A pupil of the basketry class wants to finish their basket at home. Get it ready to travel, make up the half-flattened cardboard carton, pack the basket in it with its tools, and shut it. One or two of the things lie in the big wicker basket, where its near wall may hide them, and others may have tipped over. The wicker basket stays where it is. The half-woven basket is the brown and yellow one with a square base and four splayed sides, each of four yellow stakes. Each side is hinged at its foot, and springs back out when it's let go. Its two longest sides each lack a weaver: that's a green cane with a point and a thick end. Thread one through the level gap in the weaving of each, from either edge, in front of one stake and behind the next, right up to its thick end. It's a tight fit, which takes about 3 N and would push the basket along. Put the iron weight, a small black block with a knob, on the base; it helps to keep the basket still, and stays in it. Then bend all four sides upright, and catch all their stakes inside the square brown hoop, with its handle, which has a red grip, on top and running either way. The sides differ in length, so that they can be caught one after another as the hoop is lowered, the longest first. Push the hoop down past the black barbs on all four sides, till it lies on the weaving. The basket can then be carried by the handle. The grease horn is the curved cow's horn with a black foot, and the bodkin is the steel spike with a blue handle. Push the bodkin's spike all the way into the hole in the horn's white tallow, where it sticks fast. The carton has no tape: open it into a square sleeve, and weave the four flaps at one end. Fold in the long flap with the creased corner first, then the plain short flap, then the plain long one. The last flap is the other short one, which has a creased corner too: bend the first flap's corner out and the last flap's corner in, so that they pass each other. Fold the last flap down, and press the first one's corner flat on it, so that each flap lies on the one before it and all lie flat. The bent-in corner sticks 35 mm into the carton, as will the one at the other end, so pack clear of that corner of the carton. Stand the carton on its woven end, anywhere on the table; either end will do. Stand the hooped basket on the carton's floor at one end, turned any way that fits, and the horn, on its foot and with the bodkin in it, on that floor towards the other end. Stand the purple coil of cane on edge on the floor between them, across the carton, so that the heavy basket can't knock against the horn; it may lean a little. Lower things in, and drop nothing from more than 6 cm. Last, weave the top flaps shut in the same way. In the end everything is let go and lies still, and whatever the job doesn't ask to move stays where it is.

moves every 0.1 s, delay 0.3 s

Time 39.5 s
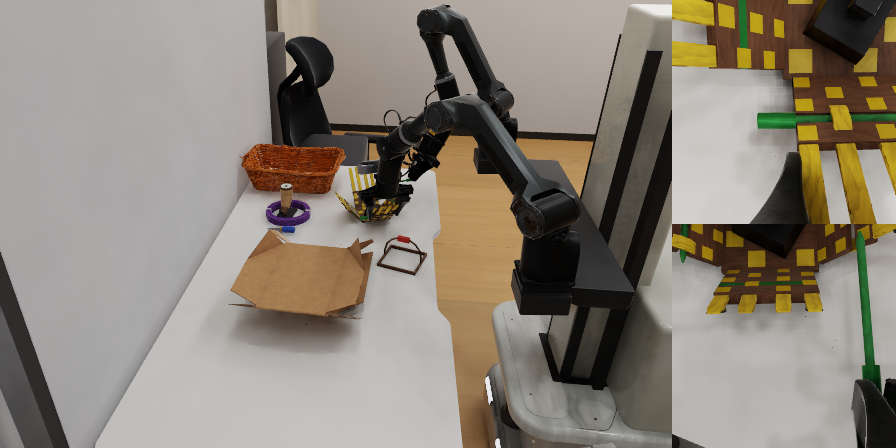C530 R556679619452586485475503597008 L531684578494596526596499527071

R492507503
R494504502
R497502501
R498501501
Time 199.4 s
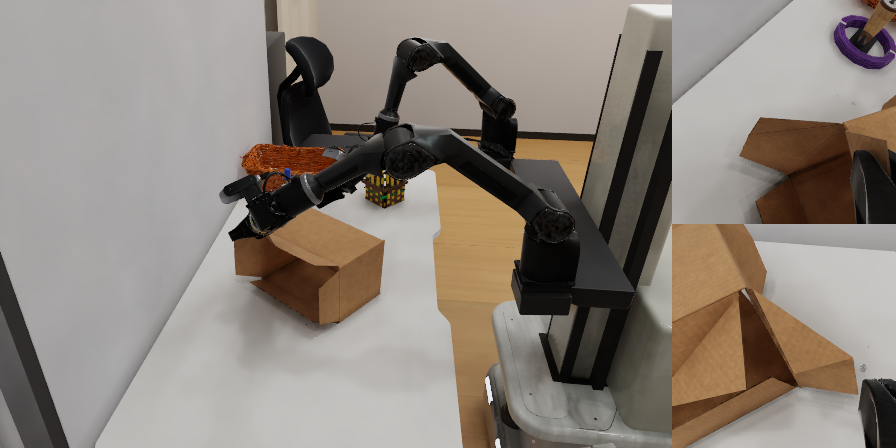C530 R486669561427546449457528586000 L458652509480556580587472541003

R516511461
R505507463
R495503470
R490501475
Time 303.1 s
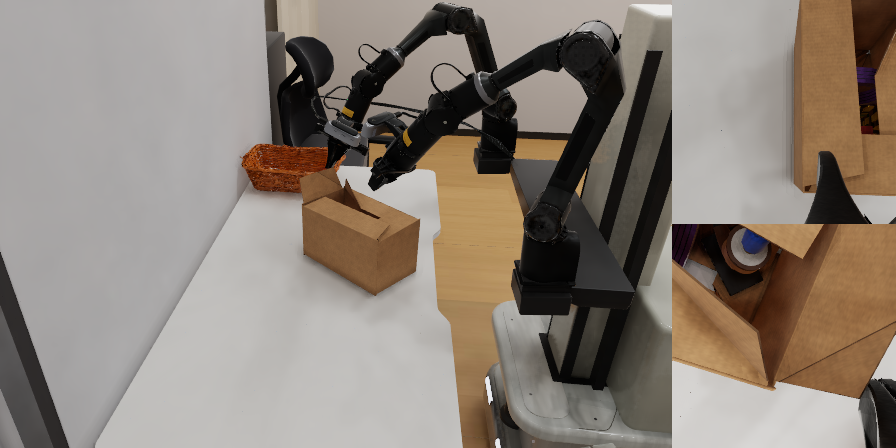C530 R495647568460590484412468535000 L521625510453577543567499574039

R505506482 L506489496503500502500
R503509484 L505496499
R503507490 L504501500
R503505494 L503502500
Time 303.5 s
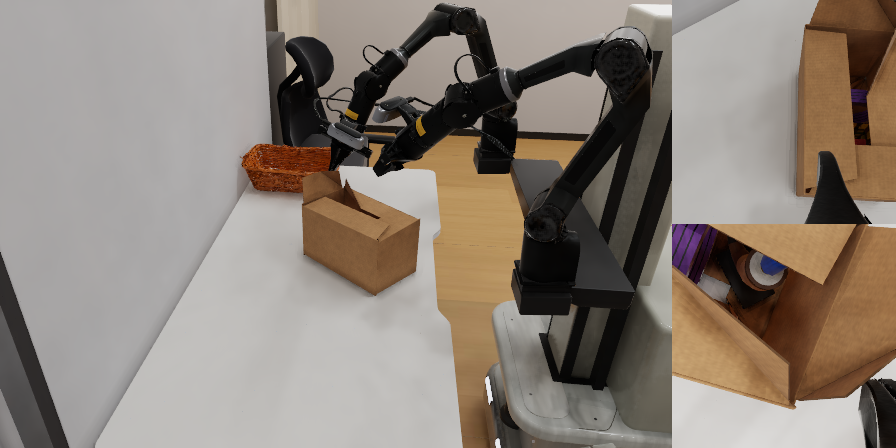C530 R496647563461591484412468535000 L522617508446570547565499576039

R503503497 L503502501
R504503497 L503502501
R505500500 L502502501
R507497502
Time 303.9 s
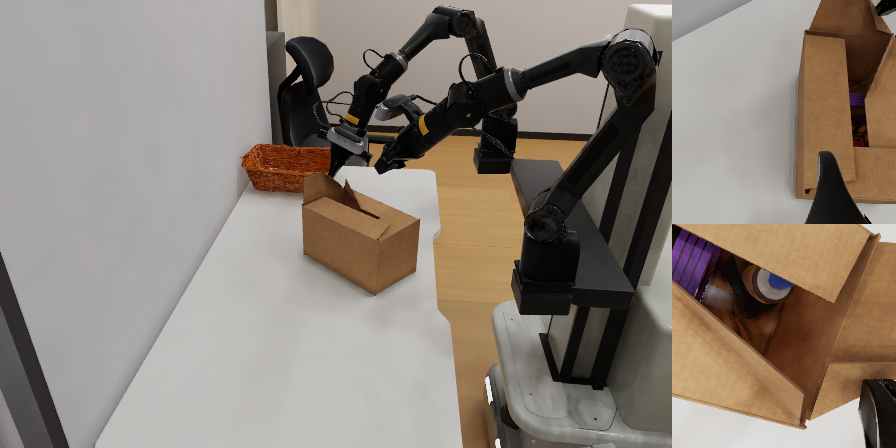C530 R496649561461591484412468536000 L523617507446570547565499576039

R506486507
R505476511
R499471514
R494472516
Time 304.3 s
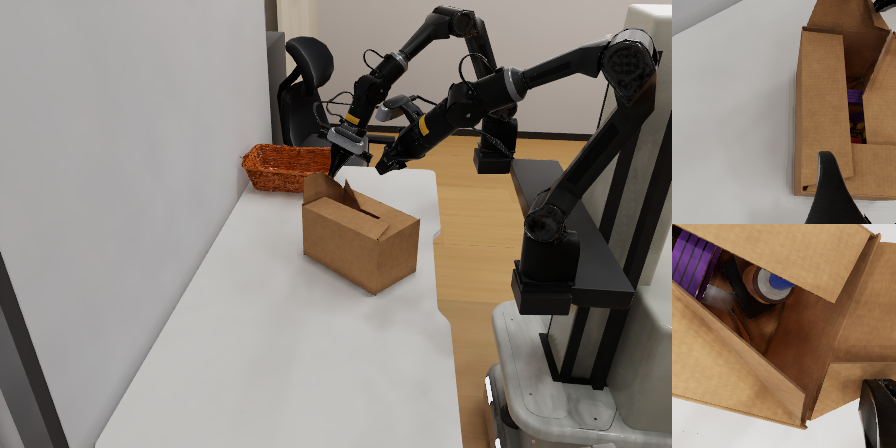C530 R496648562461591484412468536000 L523617507447571547566499575039

R494480513
R498488509
R501494505
R501495504
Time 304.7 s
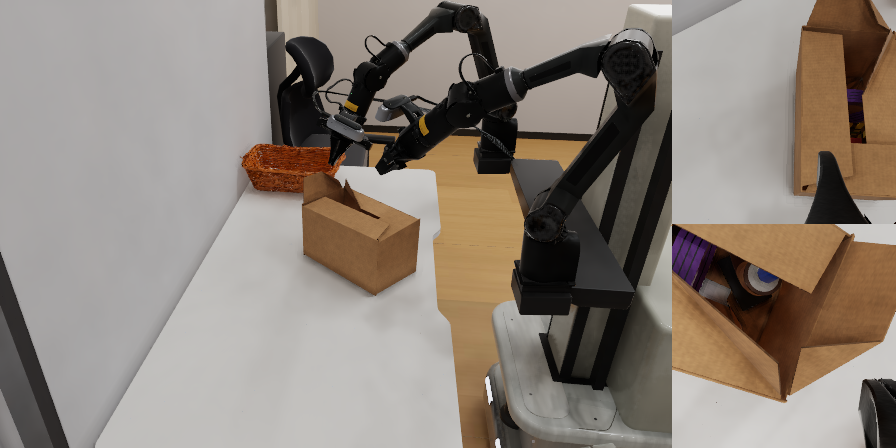C530 R495640565461591484412468535000 L523617507447571547566499575039

R501495504
R501495504
R500496503
R500498502
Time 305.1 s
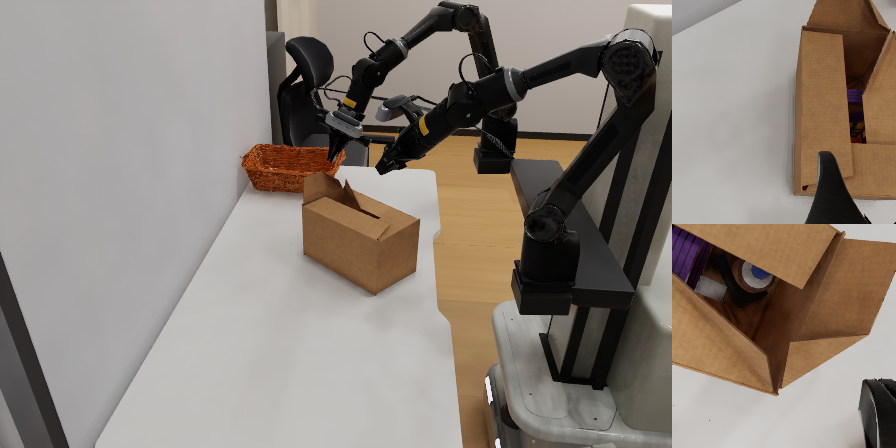C530 R495640565462591485411469535000 L523617507447571547566499575039

hold
hold
hold
hold
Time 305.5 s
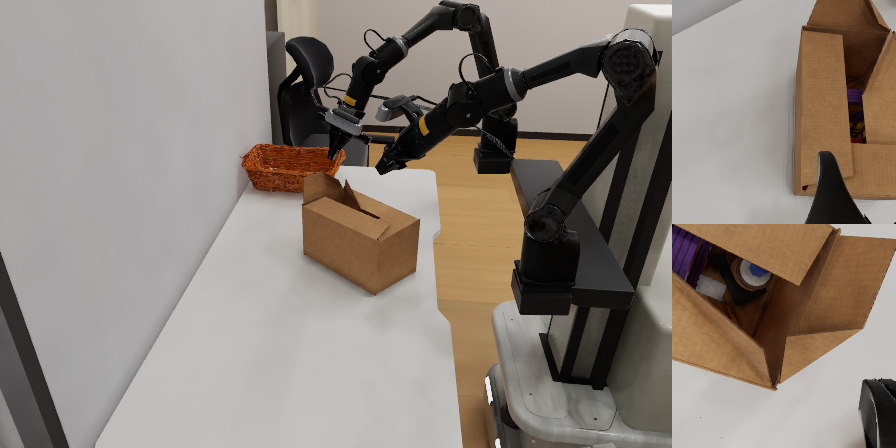C530 R495639566462591484412469536000 L523617507447571547566499575039

hold
R494500500499503498500
R488500501498507496500
R474506500497509495500
R465513501497510493500
R461523497497510492500
R463529494497511492500
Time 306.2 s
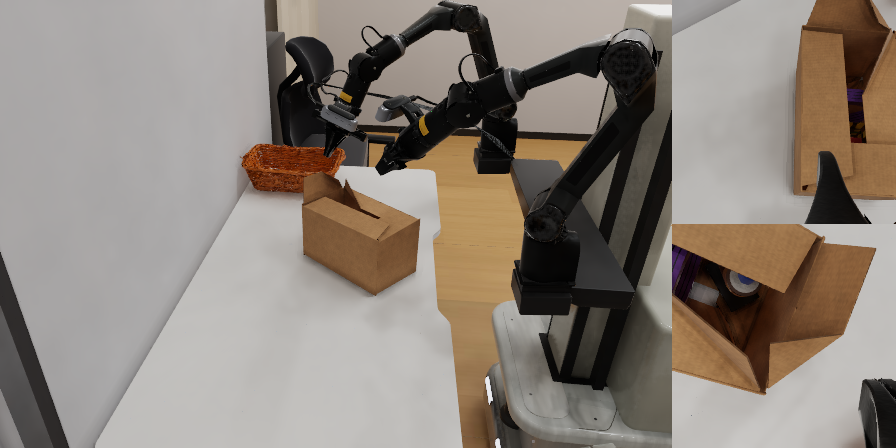C530 R490637566462591484413471540000 L523618507447571547566499575039

R478534489497511492500
R490535487497511492500
R503525485498507494500
R511514483499504496500
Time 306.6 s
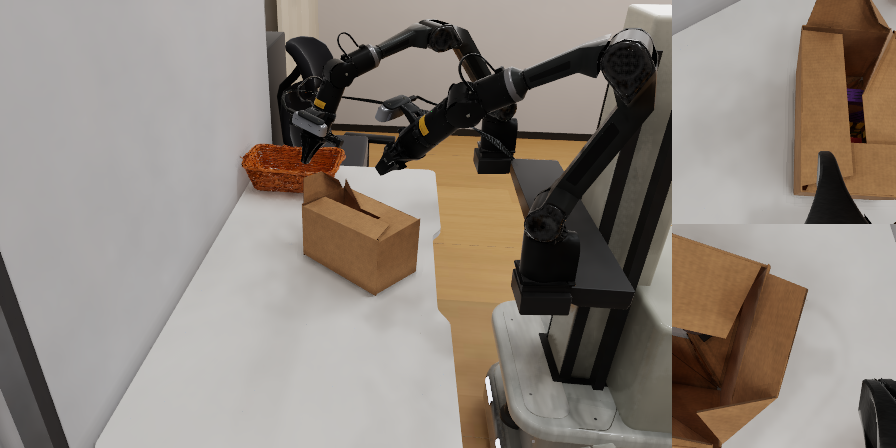C530 R477644564466593485417478551000 L523618507447571547566499575039

R519505477
R523503474
R524499473
R521497473
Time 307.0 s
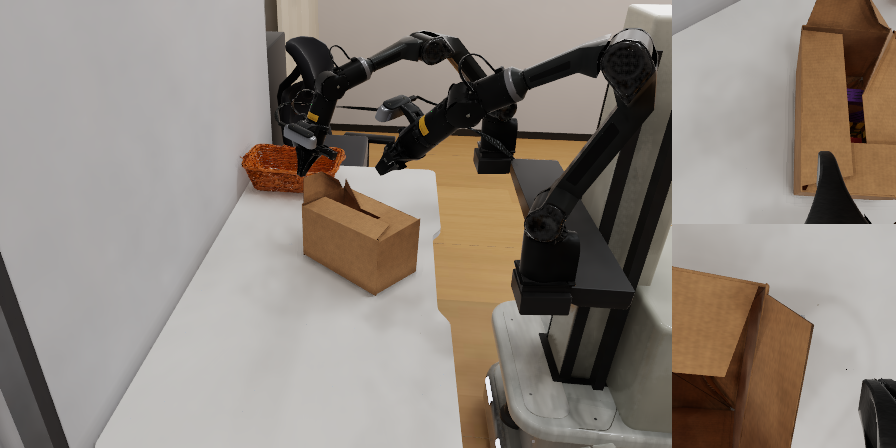C530 R479649560471594485420484557000 L523618507447571547566499575039

R517500475
R515503477
R513508478
R512510479
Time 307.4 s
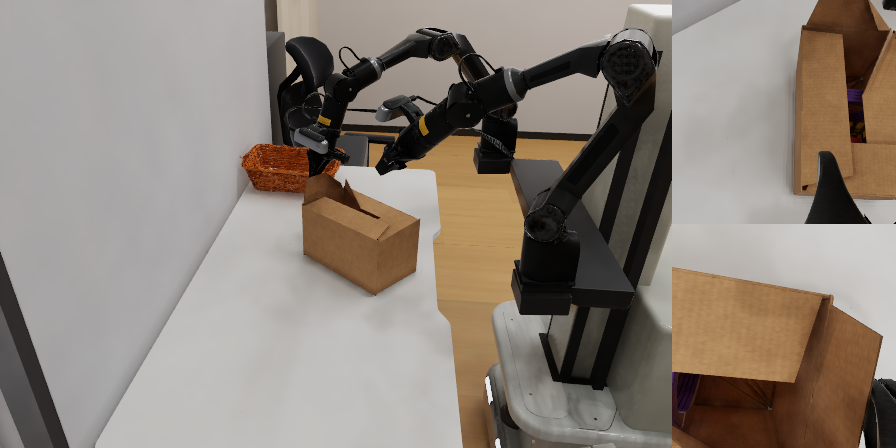C530 R486648552472595486420485558000 L523618507447571547566499575039

R511513480
R510517481500498501500
R509520483
R508524485
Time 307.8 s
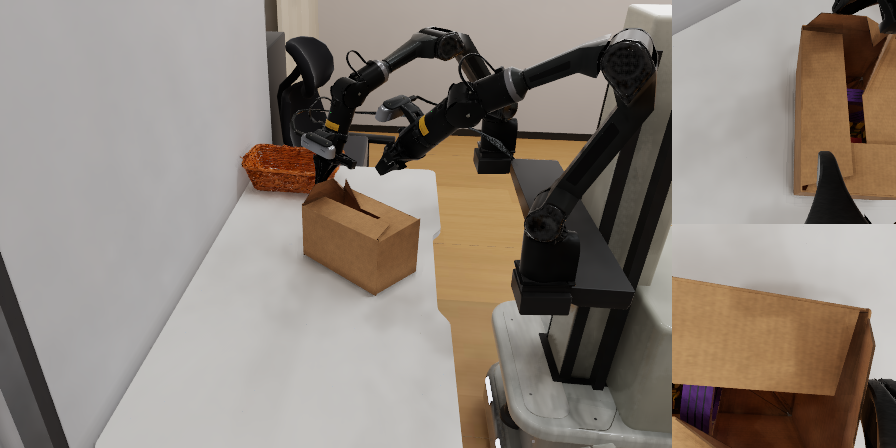C530 R489649547471595486420484558000 L523618507447571547566499575039

R507526488
R507528489
R507523492
R506518495
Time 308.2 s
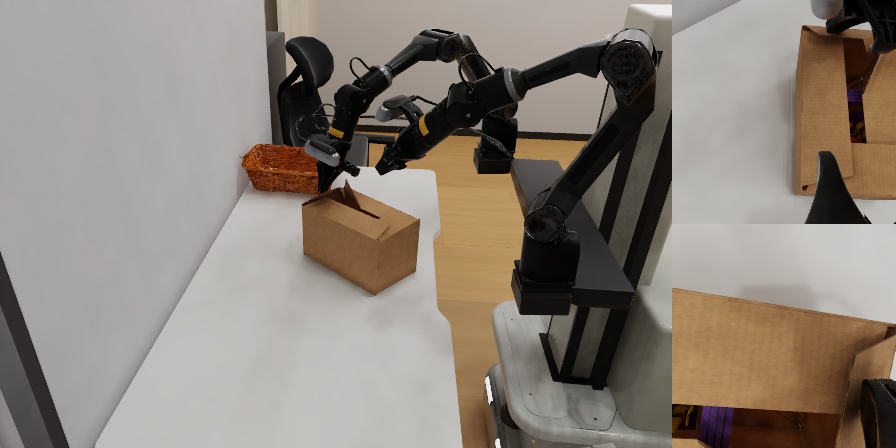C530 R490653543470594485420483557000 L523618507447571547566499575039

R506514496
R506512496
R509498498501500498500
R511484499500501497500
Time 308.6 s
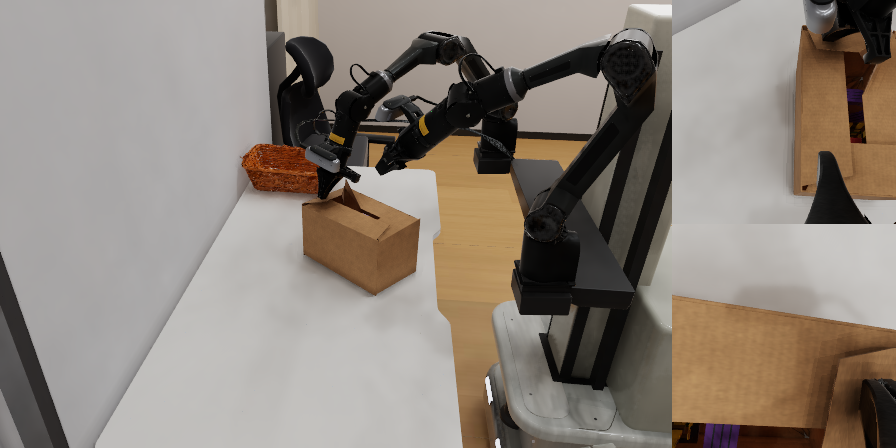C530 R490654542469594485420483558000 L523617507447571547566499575039

R524471509500502497500
R534461517499502498500
R546471525499502498500
R552484531499503498500
R547504531499503498500
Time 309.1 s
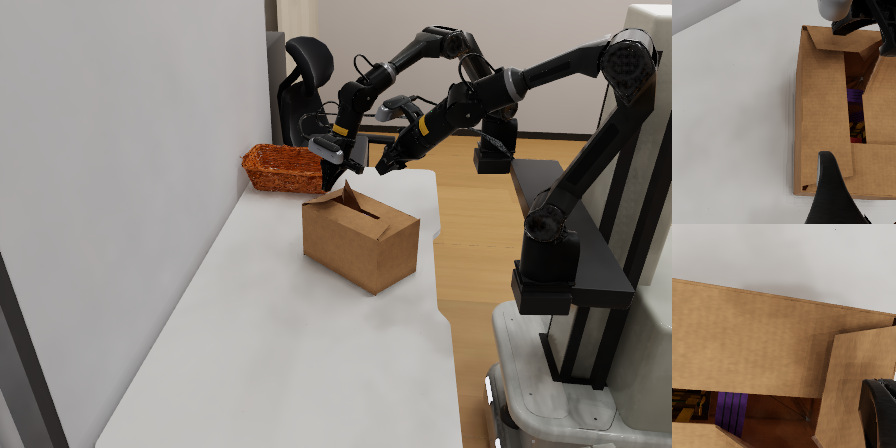C530 R495646546470594485420484559000 L523617507447571547566499575039

R539516527498503499500
R519523518497503500500
R504525511497503500500
R497517504498502501500
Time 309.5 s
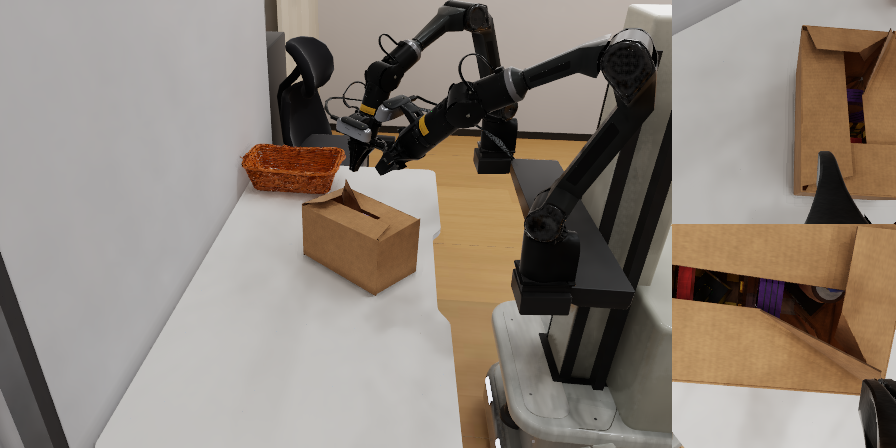C530 R512643556473595486421487560000 L523617507447571547566499575039

R498512501
R501509500
R501508500
R501508500
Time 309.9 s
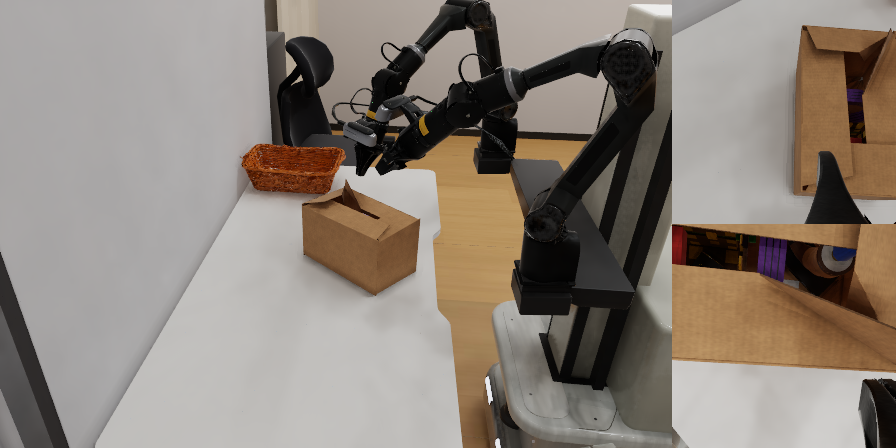C530 R513647558472595484423488563000 L523617507447571547566499575039

R501508500
R502506500
R501503500
hold
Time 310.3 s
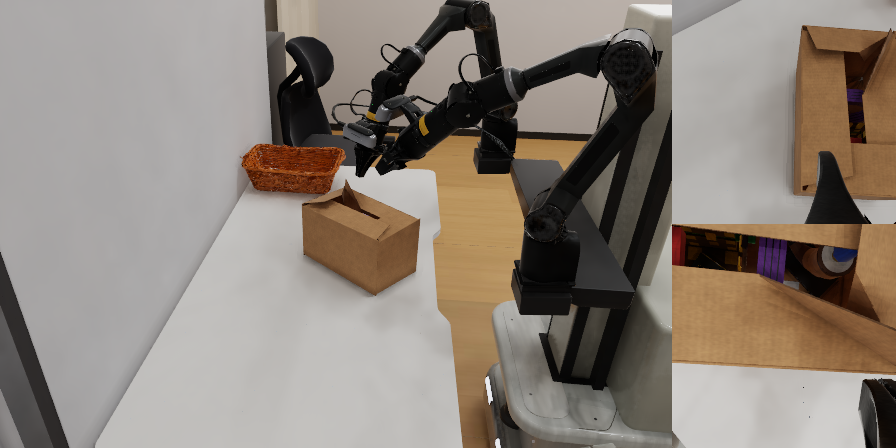C530 R513648558472595484423488563000 L523617507447571547566499575039

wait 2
R495503499
R489505498
R481507497
R476506498
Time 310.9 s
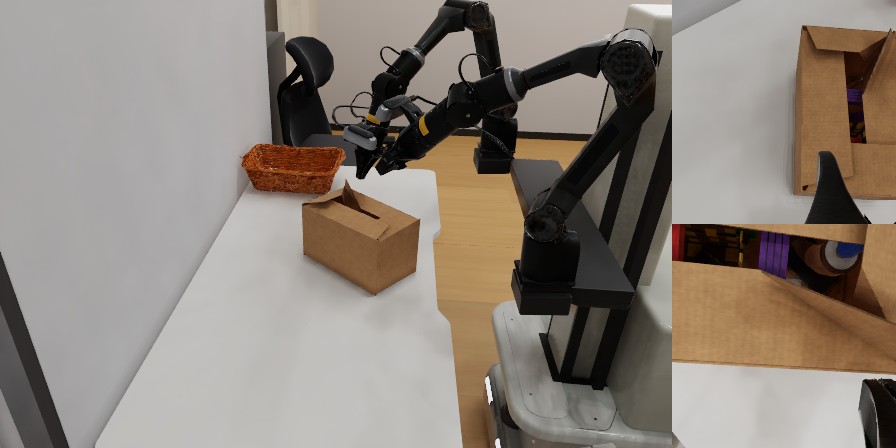C530 R513649558473595484423489563000 L523617507447571547566499575039

R479504498
R484503498
R484505496
R482508495
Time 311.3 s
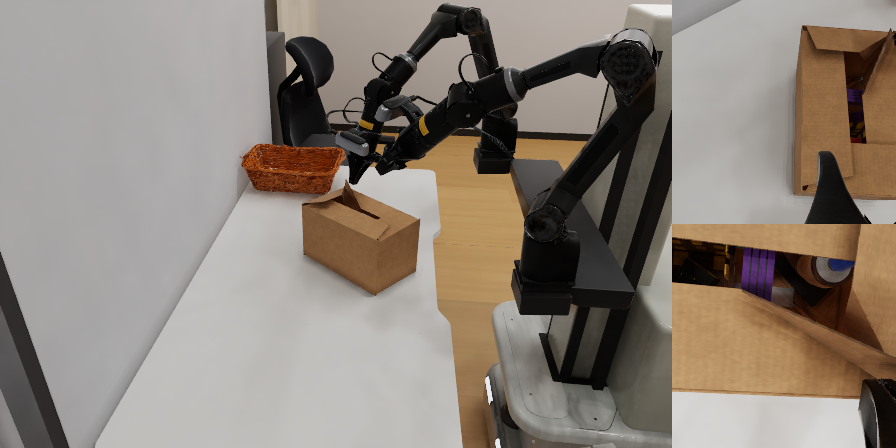C530 R507652558472595484423488563000 L523617507447571547566499575039

R482512495
R484514495
R489515497501501498500
R493516499
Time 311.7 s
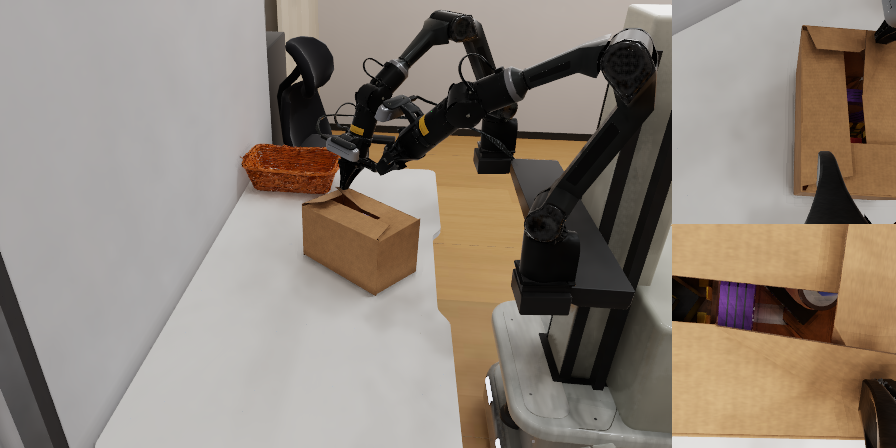C530 R502655556472595484423488563000 L523617507447571547566499575039

R498512501501501497500
R501511503501500497500
R503511504502500496500
R504511504502501496500
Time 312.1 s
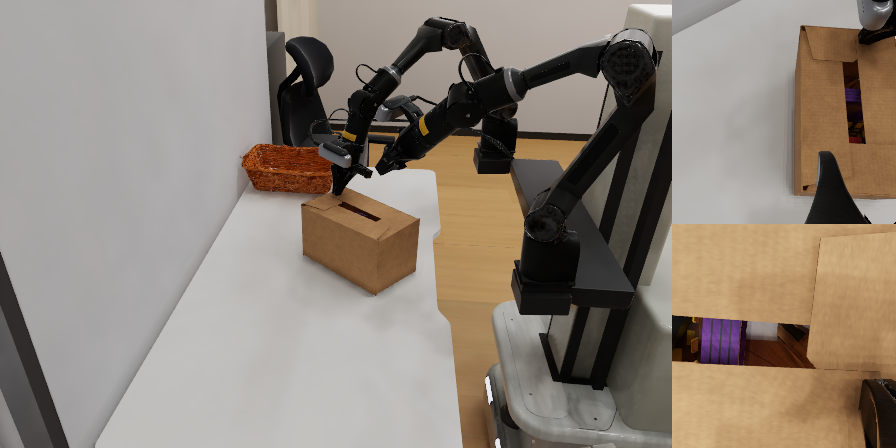C530 R498657554471594484423488563000 L523617507447571547566499575039

R502503503501501498500
R500495502500501499500
R500481502
R501468503
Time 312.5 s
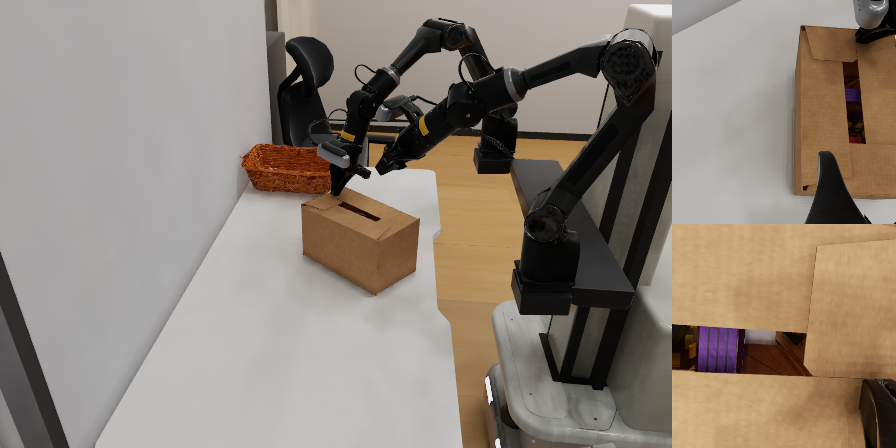C530 R498658553471594484423488563000 L523617507447571547566499575039

R509451503
R517438502
R513452500
R509473500
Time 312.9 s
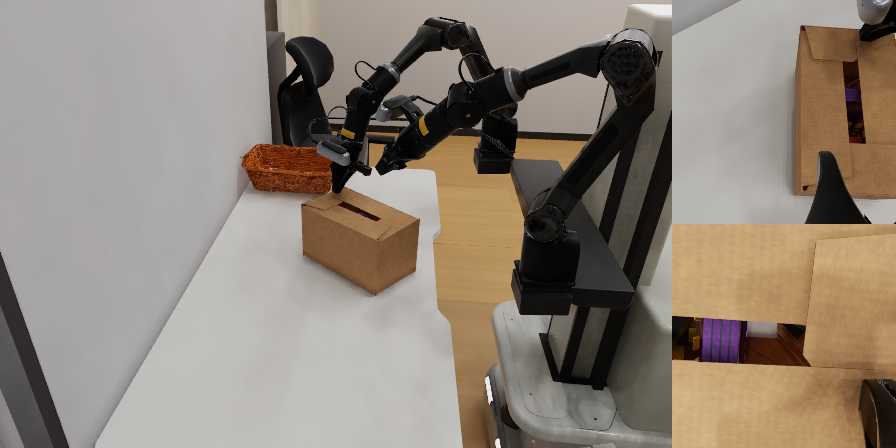C530 R499653555474595485423489563000 L523617507447571547566499575039

R506489498
R505493498
R504492498
R502493499
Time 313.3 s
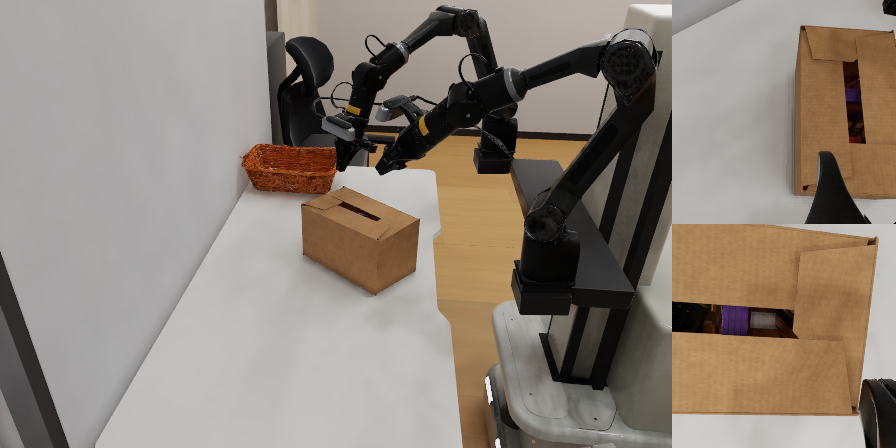C530 R501642555472595484424488564000 L523617507447571547566499575039

R501495499
R500497499
hold
hold
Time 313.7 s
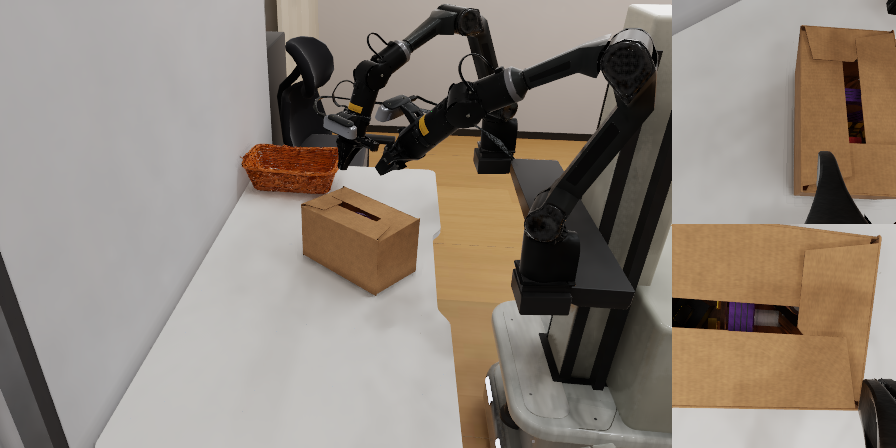C530 R502641555472595484424488564000 L523617507447571547566499575039

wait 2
R505496504500500500540
R511492509500500500540
R522486518500500500528
R530483525501500500508
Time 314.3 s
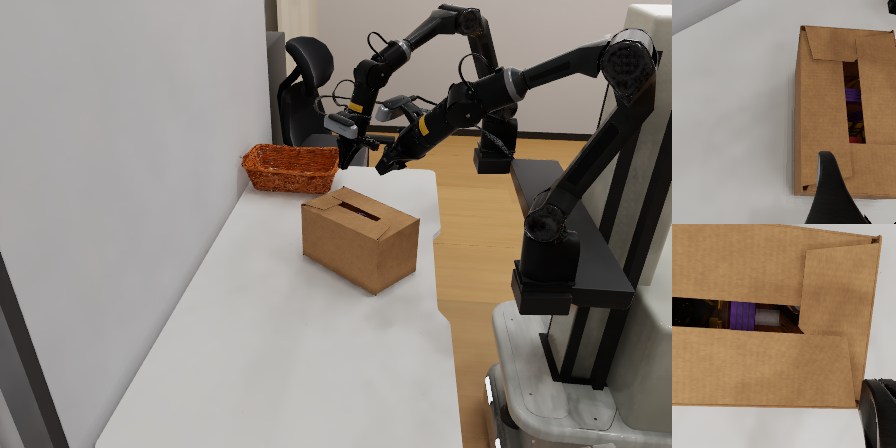C530 R503640555473595484424489564012 L523617507447571547566499575039

R534480528
R534478531
R527483527
R521488521
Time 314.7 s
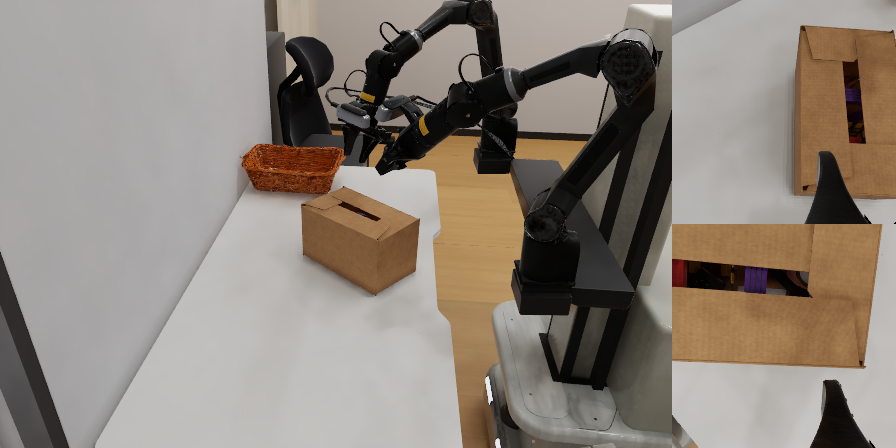C530 R513634561473595484424489564040 L523617507447571547566499575039

R512495513
R505499507
R501502505
R500503504
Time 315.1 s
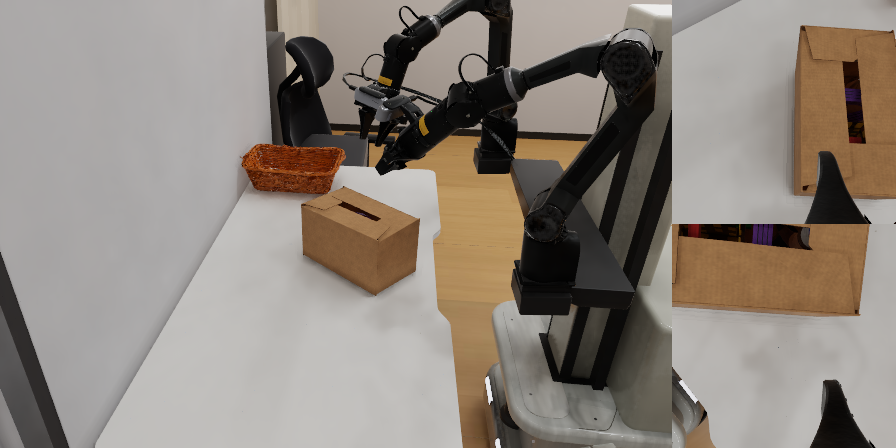C530 R520628567472595484424488563040 L523617507447571547566499575039

R500503504
R500502503
R500502502
R500501501
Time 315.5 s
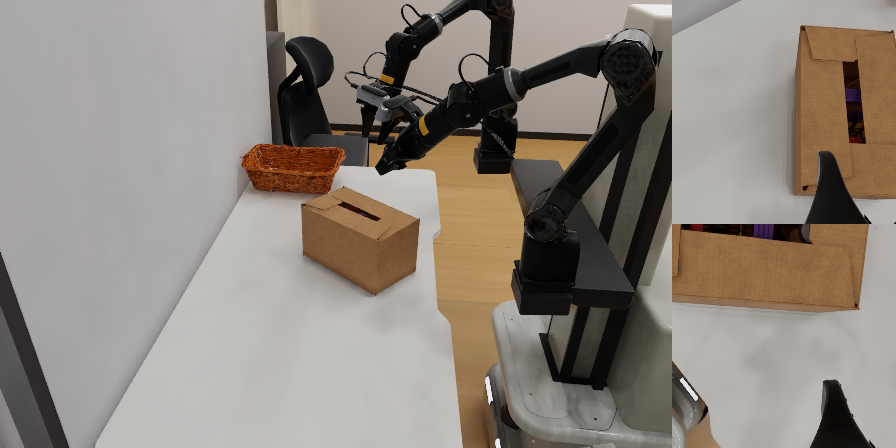C530 R520628568472595484424488563040 L523617507447571547566499575039

hold
hold
hold
hold
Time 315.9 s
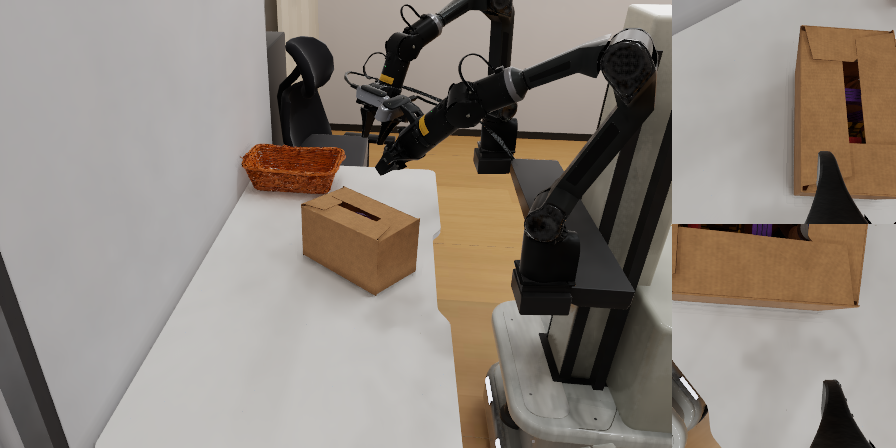C530 R520628568472595484424488564040 L523617507447571547566499575039

hold
hold
hold
hold
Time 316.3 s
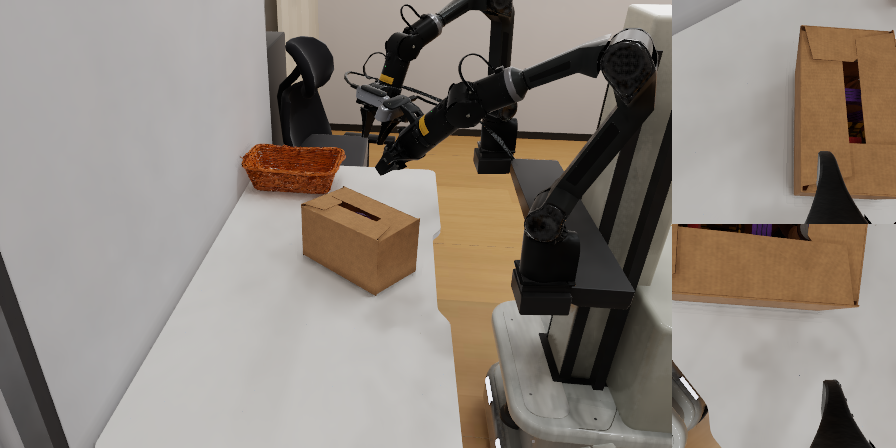C530 R520628568472595485424488564040 L523617507447571547566499575039

hold
hold
hold
hold
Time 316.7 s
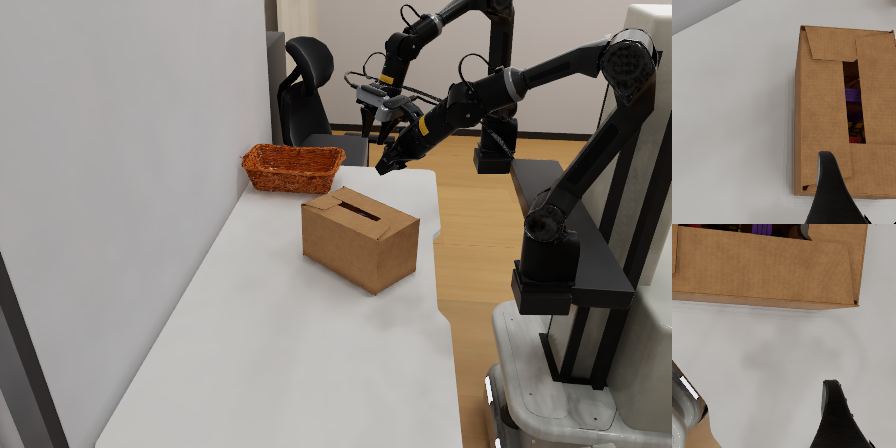C530 R521628568472595485424488564040 L523617507447571547566499575039

hold
hold
hold
hold
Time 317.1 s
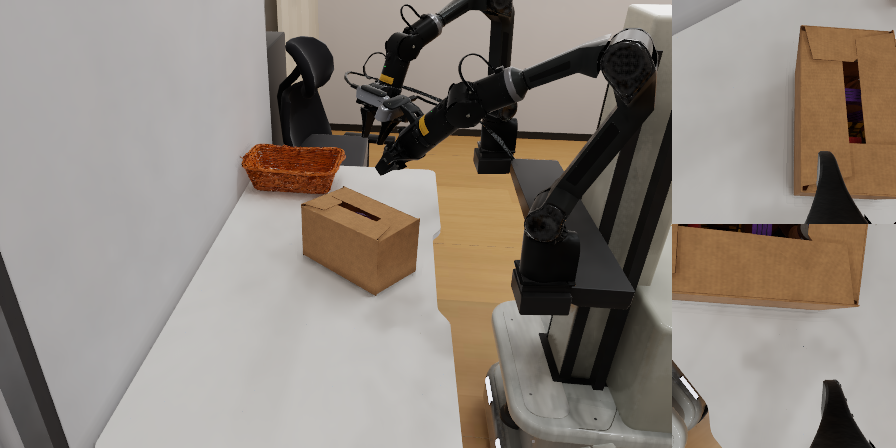C530 R521628568472595485424488564040 L523617507447571547566499575039

done
